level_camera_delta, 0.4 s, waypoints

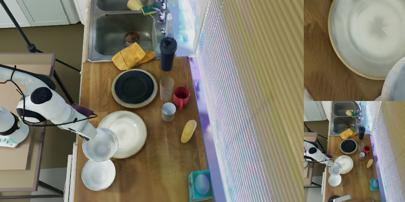R -282 1020 367, 24 97 -10, 86 -25 -44, 7. Camera 1207, 0 88 47, 100 0 0

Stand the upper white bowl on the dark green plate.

R556504656497510498493
